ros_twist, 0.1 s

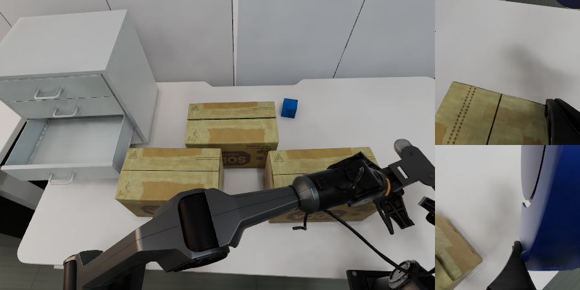R 132 -427 177, 42 -38 -83, -65 -76 2, 58. L 196 -321 185, 22 -67 -71, -95 -30 -1, 0. Camera -11 9 705, 53 8 -84, 3 -100 -8

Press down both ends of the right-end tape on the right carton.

right_twist: {linear: {x: 0.000, y: 0.000, z: 0.000}, angular: {x: 0.00, y: 0.00, z: 0.00}}
right_gripper: {position: 0.018}
left_twist: {linear: {x: 0.001, y: 0.015, z: -0.064}, angular: {x: 0.08, y: 0.02, z: 0.00}}
left_gripper: {position: 0.000}
